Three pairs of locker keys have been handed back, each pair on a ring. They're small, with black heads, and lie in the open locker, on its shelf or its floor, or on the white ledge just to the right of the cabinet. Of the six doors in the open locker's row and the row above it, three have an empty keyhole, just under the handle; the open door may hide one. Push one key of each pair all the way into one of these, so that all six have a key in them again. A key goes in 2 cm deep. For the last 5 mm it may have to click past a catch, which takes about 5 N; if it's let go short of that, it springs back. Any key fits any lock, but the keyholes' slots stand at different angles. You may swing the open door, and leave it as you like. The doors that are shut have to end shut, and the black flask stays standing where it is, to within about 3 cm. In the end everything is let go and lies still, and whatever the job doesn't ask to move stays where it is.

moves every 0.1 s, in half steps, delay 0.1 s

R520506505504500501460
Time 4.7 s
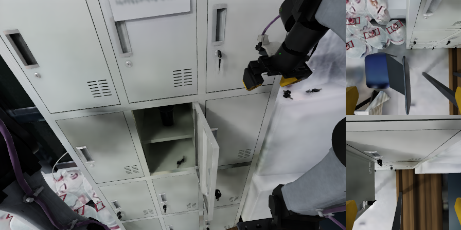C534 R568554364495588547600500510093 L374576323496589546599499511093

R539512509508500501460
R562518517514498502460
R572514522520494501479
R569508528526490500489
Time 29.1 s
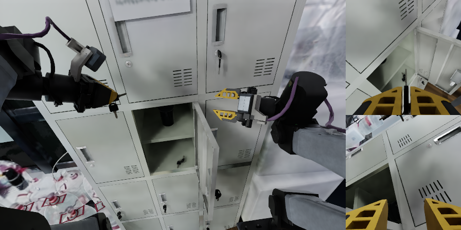C534 R527555349406495533521414546032 L457540345559547566570510429003

R550500519484522510500 L431486503506474515497
R556500520484524510500 L427486504506472515497
R552502519484522510500 L431486505504472515497
R556506522483522510500 L424482508506470517497
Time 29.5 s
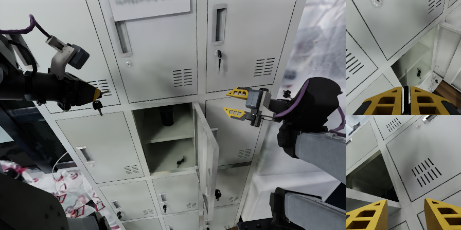C534 R535556352411494545531419550032 L447539346548547574578514440003

R558508522480522511500 L417478513507468519497
R556508520483520510500 L419478513509470519497
R558510520481522509500 L415476516509468521497
R564512521481522509500 L410472520509464521497
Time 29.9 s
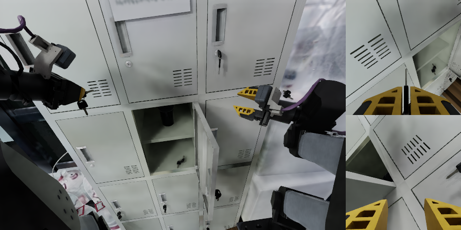C534 R545559357418495558543428554032 L435538348533548581586520453003

R560512520481522509500 L415470518509466519497
R563512523478522511500 L408468520511464520497
R567512525478522513500 L402466519511460520497
R565506525481522509500 L407466517511462520497
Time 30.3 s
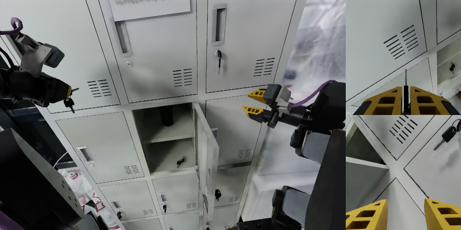C534 R555562360427497568555438556032 L423536351517547587591527468003

R567504527481522509500 L402466519511462520497
R571502526481522507500 L397466518511460520497
R569504526483522508500 L399468516509460519497
R571508526481524507500 L395466518511458520497
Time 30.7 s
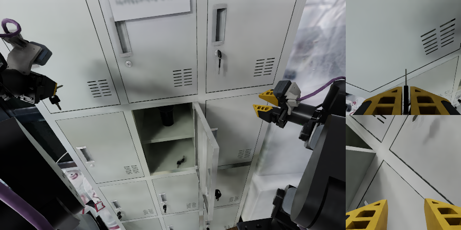C534 R565564364435501576565448556032 L411535354500545589593533483003

R571512526479526509500 L391462517511458522497
R571506524481526505500 L391462515511458522497
R581510525479530507500 L405464527509464519497
R589514526475532509500 L422462538510470517497
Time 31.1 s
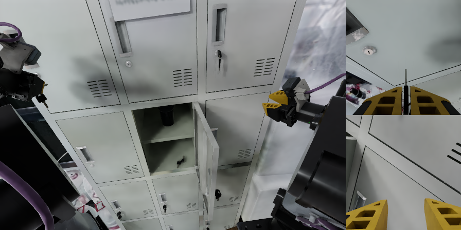C534 R574567367443506582573458554032 L400534357486543589593537496003

R572508522479526505500 L443458532510478516497
R574508522479526505500 L463456519510484516497
R580510521477528505500 L473454504510486514497
R572504518481526503500 L480456499510488514497
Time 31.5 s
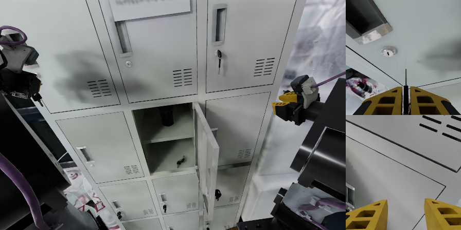C534 R584571370454514588583470548032 L394535362479543588592539503003

R576504519479528503500 L484458498508490513497
R580506519477528505500 L486460498508492513497
R572500518483524504500 L486460498508492513497
R578504519479526505500 L488466498507494511497
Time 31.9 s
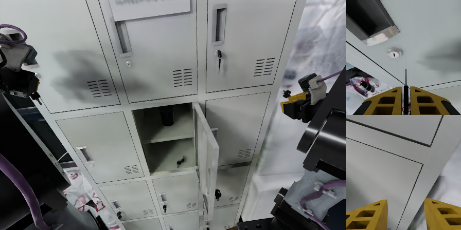C534 R597574374466525591590481539032 L392533362475541588591541506003

R582506517477530509500 L492476499505496507497
R572498516481524505500 L496488497
R573500512481526507500
R569500512481526507500
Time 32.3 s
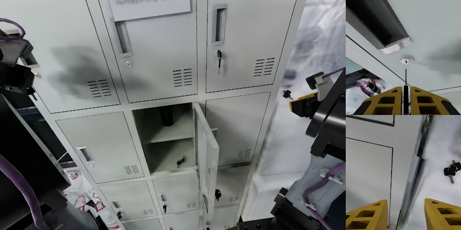C534 R605577376475534591595488530032 L391530362473538588589544509003

R571498514481526507500
R555494510487520506500
R550494507489516505500
R546494504491516505500
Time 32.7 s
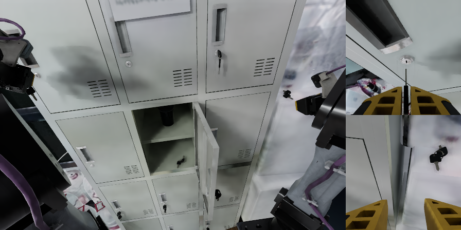C534 R612579378482542589597495522032 L391530362473538588589544509004

R548490507492514503500
R544490506494514503500
R542488506494512501500
R540488505496512501500
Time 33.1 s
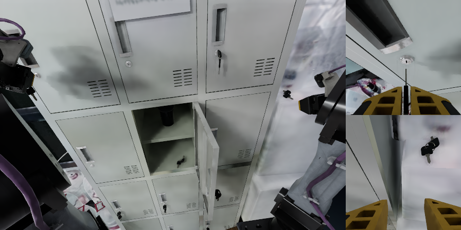C534 R616581379486546588599499517032 L391530362473538588589544509004

R539486507496510499500
R539486507496510499500
R536484505498508500500
R528484504500506498500
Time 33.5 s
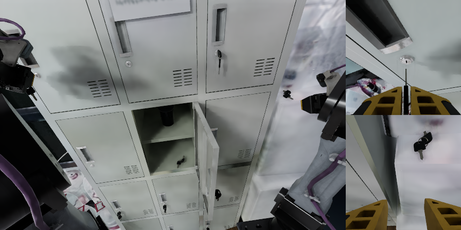C534 R619581379488549586599500513032 L391530362473538588589544509004

R524484503
R522482503
R522480503
R522480505
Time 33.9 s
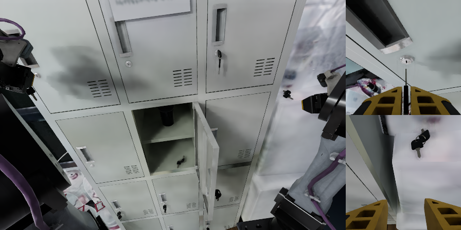C534 R620581379489550586599501512032 L391530362473538588589544509004

R518482504
R508490503
R504496501
hold
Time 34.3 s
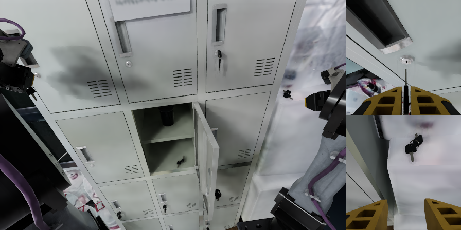C534 R622580379490549587599500511032 L391530362473538588589544509004

hold
hold
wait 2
R503504521502498500500 L502500502505502493497
R507512537504496501500 L502498502508502487497
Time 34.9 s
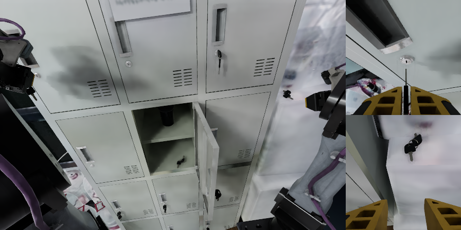C534 R622580380491549587599500511032 L391529362473538588590544509004

R512522562504492501500 L501498504510502483497
R511524580506490499500 L497500506510502483497
R509516584508490497500 L497500506510502485497
R503512577509492493500 L495502509508502489497
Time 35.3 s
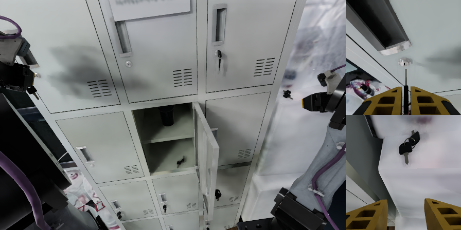C534 R625586389486550586599505514032 L392529362477536590593536509004

R501508569509496493500 L494506513505500493497
R498504558509498491500 L492508513
R499504552507500491500 L492510511
R500504546505500491500 L491512509
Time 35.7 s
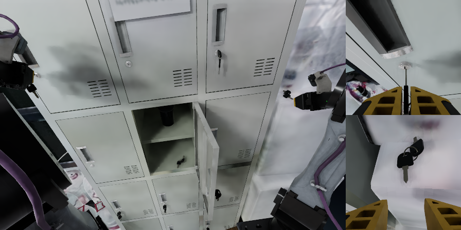C534 R624589396483548586599505516032 L392528363477535591593534510004

R500502542505500491500 L489514509
R501502536505500493500 L489514509
R500500532505502493500 L491514509
R500500532505502493500 L491516509
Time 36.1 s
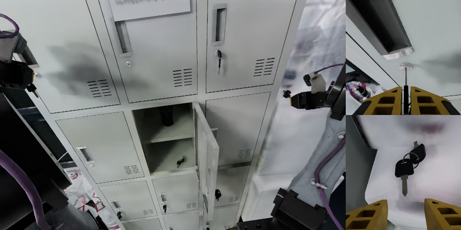C534 R624591400484548586599504516032 L392527363477534591593534511004

R498500532505500493500 L493514507
R497502536505500491500 L493512505
R493506535503498492500 L495508505
R492510525 L495508503
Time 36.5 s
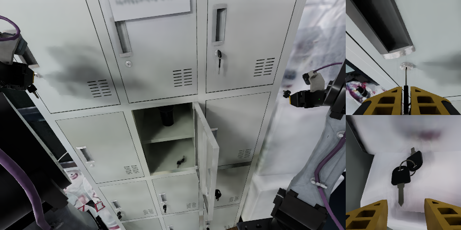C534 R624589403484547587599502516032 L391529363477534591594534511004

R496512518 L498504502
R496512512
R496512512
R496512512
R496512512
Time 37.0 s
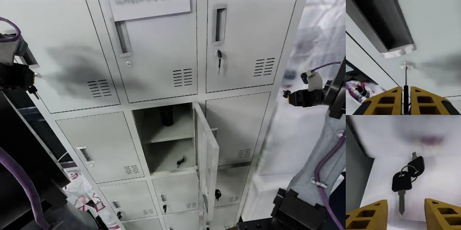C534 R624589404484546587599502517032 L391529364477535591594533511004

R497512508
R497512504
R500510500
R498510498
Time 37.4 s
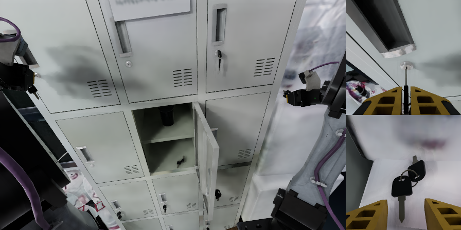C534 R624590406485546588599500517032 L391529364477535591594533511004

R498510498
R498510498
R499510496
R499510496
R499510496
R499510496
R498510498
R498510498
R494510497 L499504504
R492512497 L497508510
R490512499 L496506516
R486514498 L497504520
R486514498 L495502523
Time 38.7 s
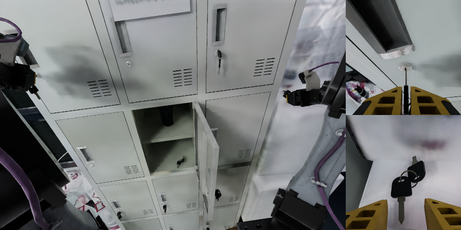C534 R624590406485546588599499517032 L391530365478535591594533510004

R488514496 L497498524
R488514496 L497496520500500500497
R489514494 L499500520500502498497
R489514494 L501500518500504498497
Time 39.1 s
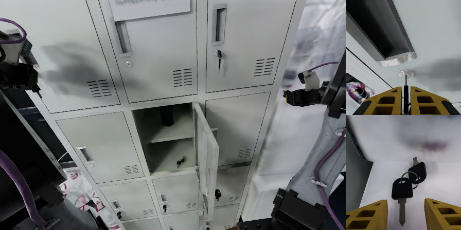C534 R623590406485546588599499517032 L391530368478534591594534510004

R489514494 L503502519500506498497
R489514494 L505502521
R491514493495500505500 L505502519
R491512493495500505500 L506502517
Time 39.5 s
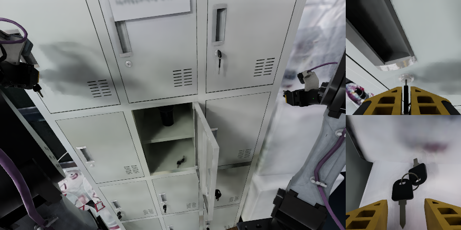C534 R623590407486545588599498517032 L390530369478534591594534510004

R491514493495500505500 L506502515
R491514493495500505500 L506502515
R491512491493500505500 L506502515
R491512491493500507500 L504502513
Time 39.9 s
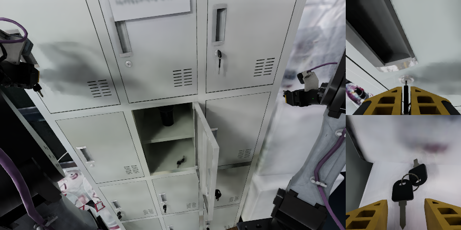C534 R623590407486544589598497517032 L390530369478535591594533510004

R491512491493500507500 L505502511
R491512491493500505500 L505502509
R493512491493502505500 L505502509
R491512491493500505500 L505502509
R491512491495500505500 L505502507
R493512493495500505500 L505502507
R493512493495500505500 L505502507
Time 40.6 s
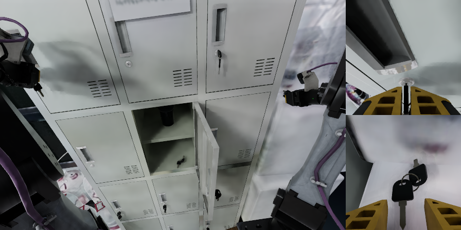C534 R623590407486544589598497517032 L390530370478535591594533510004

R493512493493500505500 L505502507
R493510493493500505500 L505502507
R493510493493500505500 L505502507
R493510493493500505500 L505502507
R493512493493500505469 L505502507
R493510493493500505469 L505502507
R493510493495500505489 L505502507
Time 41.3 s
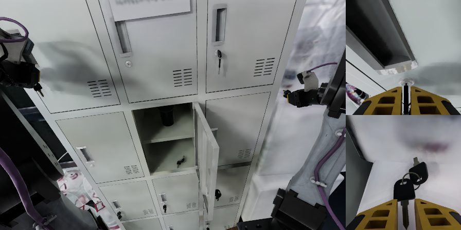C534 R623590407486544588599498517007 L390530370478535591594533510004

R493508493495500505495 L505502507
R493508493495500505495 L505502507
R493508493495500505495 L505502507
R493508493495500505495 L505502507
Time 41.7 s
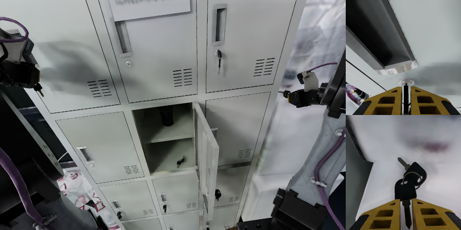C534 R623590407486544588599498517007 L390530370478535591594533510004

R493508493495500505495 L505502507
R493508493495500505495 L505502507
R493508493495500505495 L505502507
R493508493495500505495 L505502507
R493510493495500505495 L505502507
R493508493495500505495 L505502507
R493508493495500505495 L505502507
R493510493495500505495 L505502507
R493510493495500505495 L505502507
R493508493495500503495 L505502507
R493508493495500505495 L505502507
R493508493495500505495 L505502507
R498496473495500505495 L503502505500502500529
R500484456495500505495 L500500502500500500529
R500474429495498503495 L498498498500500500519
R502466411 L494486485
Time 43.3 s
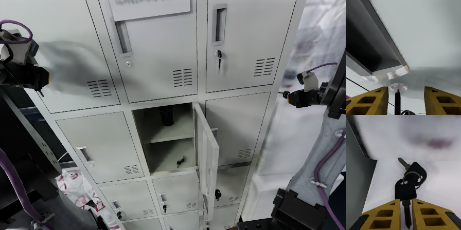C534 R621590403484547587599502517007 L391532372481536591595532507031

R509454402502496498495 L494484483504496503500
R487442419507486493495 L496482471504496503500
R460428440512474489495 L498480459504496503500
R439406459520464485495 L501478450504496503500
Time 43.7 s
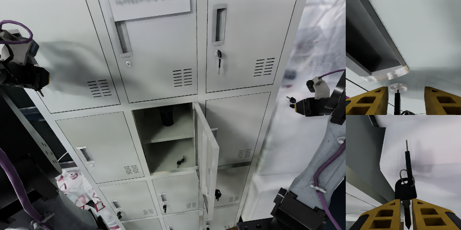C534 R619595387479556580598515515007 L391532372482536591595532506031

R456392482529468478495 L503478452504496503500
R454388485533468478495 L508476441501496504500
R447390487535466479495 L514474429501496504500
R434388483535462481495 L517474420501496504500
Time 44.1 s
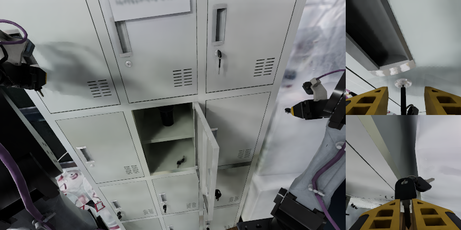C534 R609591381468557575595519525007 L390531369482535592595530507031

R450392495535468479495 L520478430499496506500
R446394495535468481495 L536488428497504504506
R443394492537466483495 L547496422494510501506
R433388489537464483495 L555500411492512499500
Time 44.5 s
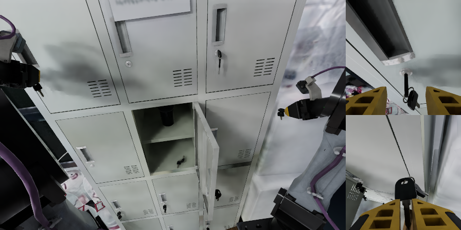C534 R599588376458557570590522537007 L392527363483533593595532506037

R452388497539470481495 L551500424494510499500
R452386497541472481495 L567504443494518499500
R450384497541470483495 L577510456492524499500
R436382493541468483495 L584516459490528497500
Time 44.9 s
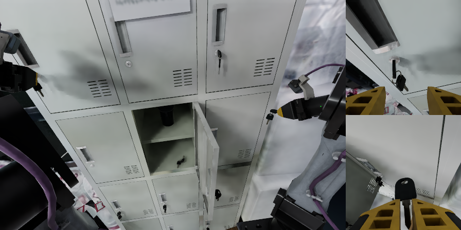C534 R588584371448557563585525547007 L398527357491535593595530498037

R453388502543474484495 L570510461492522497500
R452390497542476486495 L574504460494524499500
R448392495542474488495 L582500459494526499500
R434388493542472488495 L595498459494530499500
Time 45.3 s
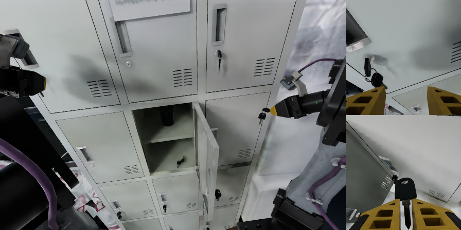C534 R578579367440556557578527556007 L405531355503539592595526485037

R452396499542476488495 L580492463498524502500
R450396497542478490495 L582494461498526502500
R446396497542478492495 L586496459496528499500
R431394490541474494495 L599498459496532499500
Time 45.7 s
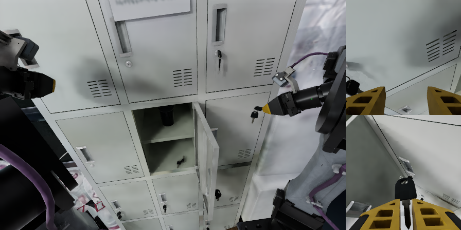C534 R569574364433555549571529565007 L414532354516541590593525472037

R450400497542480492495 L582496461496524499500
R450400495541480494495 L580500459496524497500
R442404494541478496495 L585500457496526497500
R427402488541474498495 L595500457497532495500
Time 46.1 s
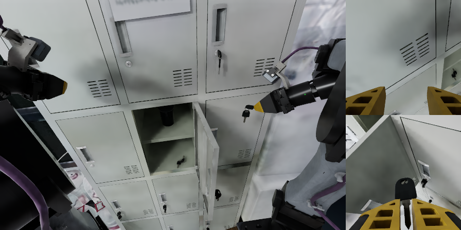C534 R559569360427555541563530572007 L423534354529543586588523459037

R446408495543480498495 L578496458497524495500
R447408493540482502495 L579496456497524495500
R441410490540480504495 L583498457497526495500
R426408484538474505495 L593502456495532493500
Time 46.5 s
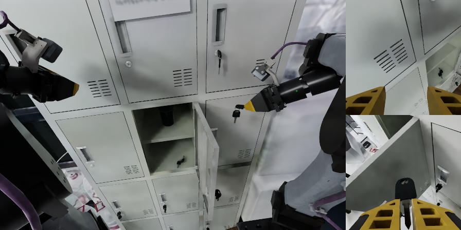C534 R549565355422554531553531579007 L432535353541544580582520446037

R445412492540482505495 L573500458497522495500
R445412490537482507495 L573500456495522493500
R437414487537480509495 L577502456495524493500
R422412479535476511495 L589506454493530491500
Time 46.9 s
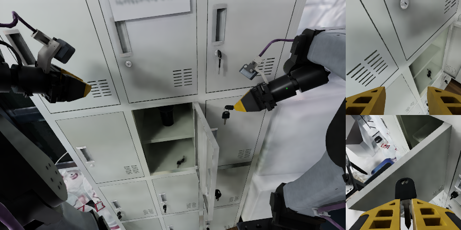C534 R539562351418554520542532585007 L442536352552545573574519435037

R441416488537484511495 L569504455495522491500
R443414490539484513495 L567508453493522491500
R437416491538480517495 L571510453491524491500
R421414485540472520495 L585514451489530490500
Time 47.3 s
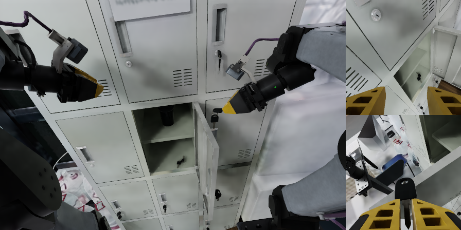C534 R528560344416553507531537588007 L451537351562545564564517425037

R441416500542482518495 L563510452491520491500
R441416500543482522495 L559510452489520490500
R432414497545478524495 L563508450489522490500
R419414489543472528495 L578510448489530488500
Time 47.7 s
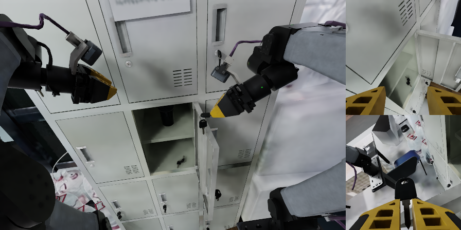C534 R519559338415552494519541589007 L461538350571545554553515417037

R439414502545482528495 L586514447486534488500
R465416517545492528495 L588514450486536488500
R482418526545498528495 L567510455486528488500
R485420522545498526495 L562512460484526488500
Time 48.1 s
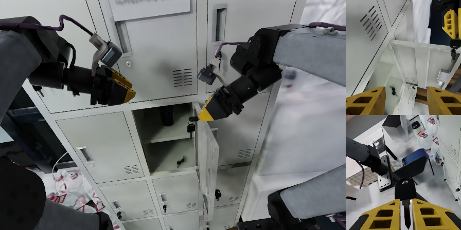C534 R513558336415552488513542590007 L476540345582545535533511406037

R485420520545496526495 L565514467484530488500
R485420520547496527495 L557512469485524490500
R487428518543496526495 L554510473485524490500
R490448517533496521495 L548506474487522490500
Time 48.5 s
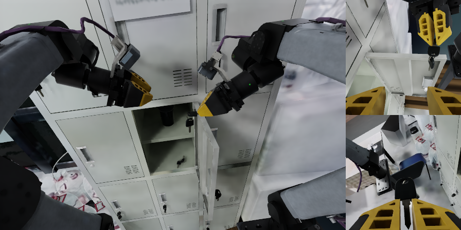C534 R512552336412547493510533594007 L486543343588544519519505402037

R491470519522498513495 L550506475487524490500
R493488519515498506495 L531502478489516492500
R498496516510500503495 L523496479491512493500
R500500512506500501495 L519492478493512493500
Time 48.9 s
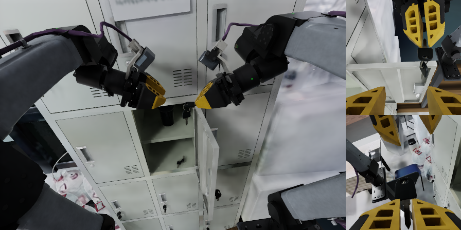C534 R511548337410542495507526596007 L493545342590543506506501400037

R499502508 L521490477493512491500
R501504506 L517488480495510491500
R501504504 L511486479497508492500
R501506504 L509484481497508494500
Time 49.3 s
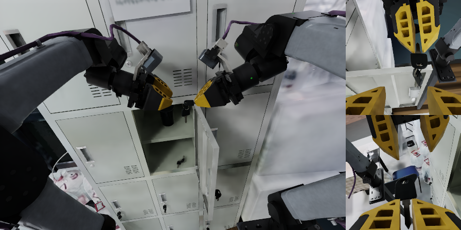C534 R511548338409542496506523597007 L498546341591542499499498400037

R502506502 L509486481497508494500
R502504500 L511486481497508494500
L505486478497506494500
L499482482499504494500
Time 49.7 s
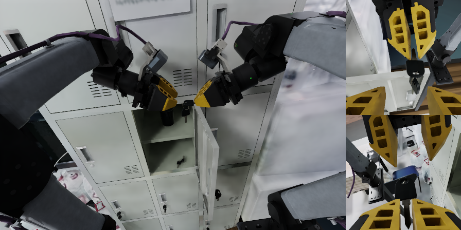C534 R511548338409542495506524597007 L501547340591541494495496400037

L494482485
L492482487
L492484485
L492484485
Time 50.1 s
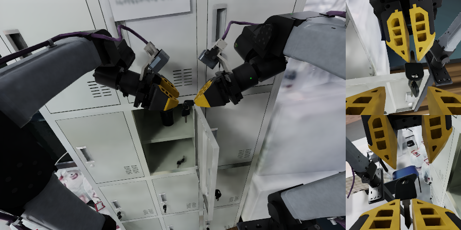C534 R511548338409542496506524597007 L501546340591541493494496400037

L492486485
L492488485
L492490485
L492492487
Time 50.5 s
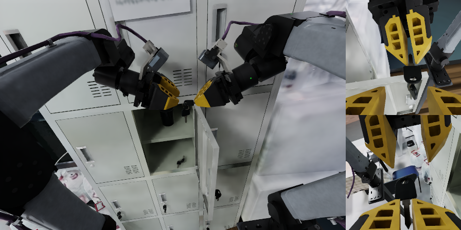C534 R511548338409542496506524597007 L501545340592539492493497400037

L493492489
L497494492
L499496496
hold
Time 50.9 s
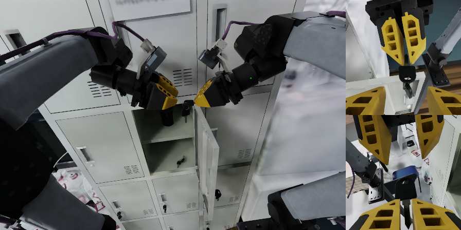C534 R511548338409542496506524597007 L501544338592538493493497400037

hold
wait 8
L506504501501498504500
L512506500505498507500
L524510499511496512500
